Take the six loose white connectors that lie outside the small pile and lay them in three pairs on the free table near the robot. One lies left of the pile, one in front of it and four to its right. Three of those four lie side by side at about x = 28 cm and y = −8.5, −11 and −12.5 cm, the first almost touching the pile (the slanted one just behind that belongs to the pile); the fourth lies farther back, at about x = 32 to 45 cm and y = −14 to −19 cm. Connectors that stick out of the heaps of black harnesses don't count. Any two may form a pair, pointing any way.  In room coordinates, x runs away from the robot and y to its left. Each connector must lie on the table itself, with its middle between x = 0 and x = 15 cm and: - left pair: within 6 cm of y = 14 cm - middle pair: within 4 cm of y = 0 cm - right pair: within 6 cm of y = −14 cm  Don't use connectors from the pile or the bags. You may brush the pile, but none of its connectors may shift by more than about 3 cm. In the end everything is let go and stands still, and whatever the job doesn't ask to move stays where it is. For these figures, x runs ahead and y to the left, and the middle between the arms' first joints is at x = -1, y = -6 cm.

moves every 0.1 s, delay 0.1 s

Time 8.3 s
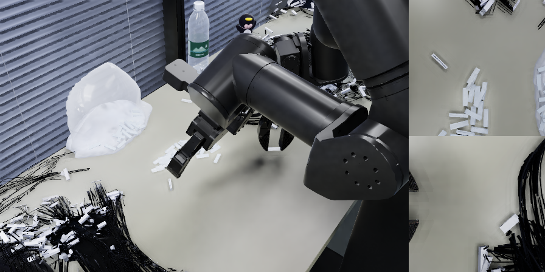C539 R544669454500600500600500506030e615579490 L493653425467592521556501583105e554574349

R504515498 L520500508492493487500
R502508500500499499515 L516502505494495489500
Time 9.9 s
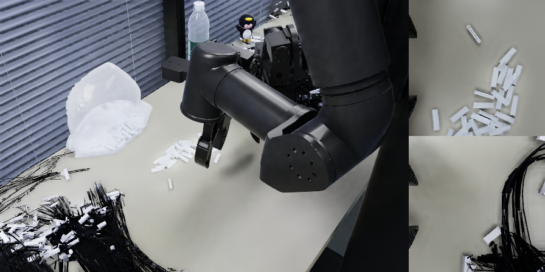C539 R537665462501600499600499506042e610578495 L503656432487599506543500590056e543582359

R444495552501510501500 L506512525499497496492e484507518
R444495552501512501500e458497514 L506514527498497496500e480507517
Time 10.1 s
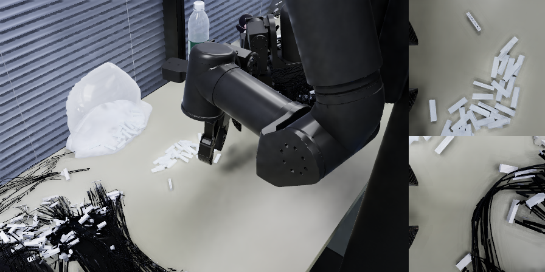C539 R527664471501600499600499500042e604578497 L504658437490599505541500591045e541584363

R446496553501513501500e456494514 L506515526498498497500
R447497556502512501500 L506515525499498497500
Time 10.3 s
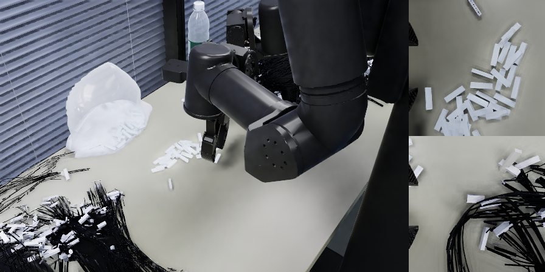C539 R514664484501600499599499489042e594578500 L506662443493600502539501592044e536585368

R450499557501512501500 L505514520499498496500e482504514
R453501557501512501500 L503514516499498496500e480504512
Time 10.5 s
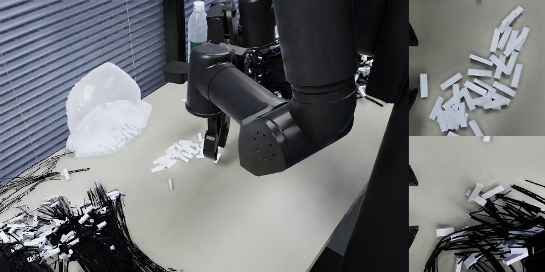C539 R507664492500600499599500483042e587577502 L507664446496600502537500593044e534586371

R458506554501511500500 L500513511498498498500
R462510548501509500500 L501511509499498498500
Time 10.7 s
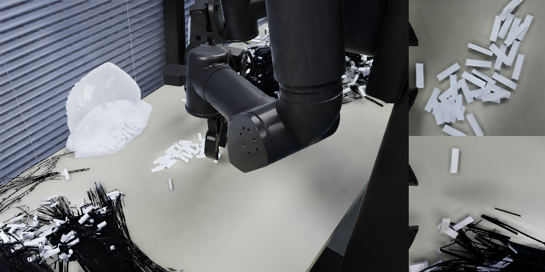C539 R498665503500600500597500475042e579575502 L508667449498600501536500593044e531587373

R475513532501506500500 L502507507e484501502
R486515519500504500500e473489499 L500505504e481501497
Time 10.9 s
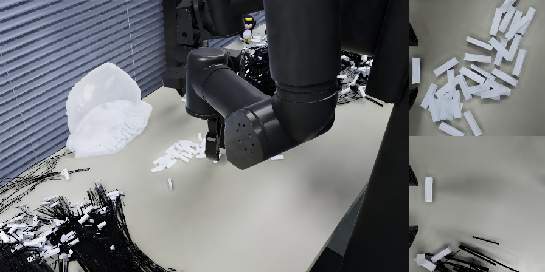C539 R491667511500600500595500470042e571573502 L508669451500600500534500594044e529587374

R495510506e485493501 L499503500
R498501505 L500501501
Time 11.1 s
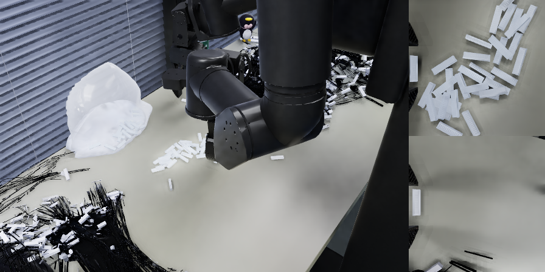C539 R489670514499600499594500467042e567571501 L508670451499600500534500594044e526587373

R498499500
hold
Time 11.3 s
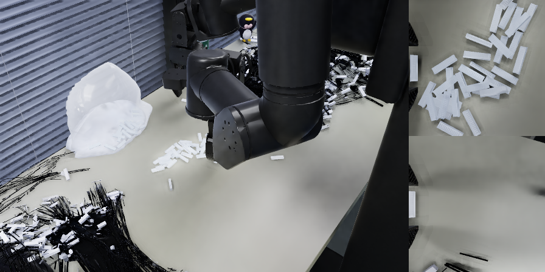C539 R489671515500600500594500467042e566571502 L508670451499600500534500594044e526587373

hold
hold
hold
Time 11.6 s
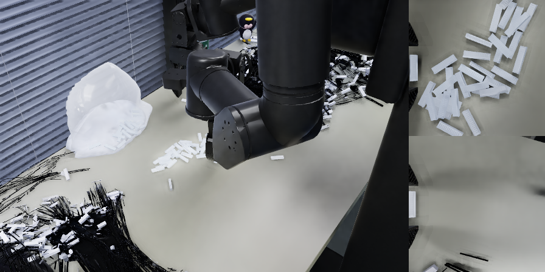C539 R489671514500600500595500467042e566570502 L508670451499600500534500594044e526587373

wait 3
R499504500 L500504501499500499500
R499509499 L500507501
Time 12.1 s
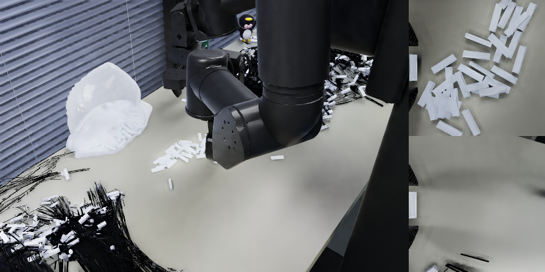C539 R488671514500600500594500467042e565570502 L508670451500600500534500594044e525587374

R500509499 L500507502
R500507499 L500506501e482500495
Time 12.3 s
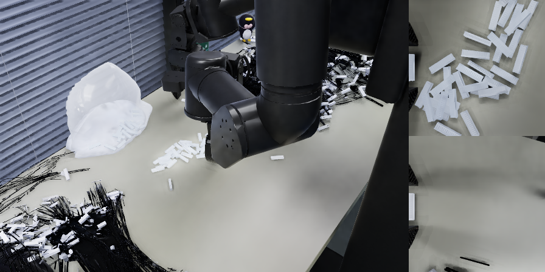C539 R488673514499600500594500467042e564570501 L508672451500600499534500594044e524587374

R500504500 L500504501e478500493
R500502500 L497502499
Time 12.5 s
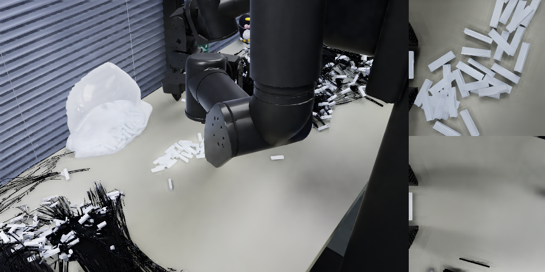C539 R488674514500600500594500467042e563570500 L508673452501600500534500594044e521587374

R500501500500500500460 L500500501500500501460
R500500500500500500460 L500500501500500500460
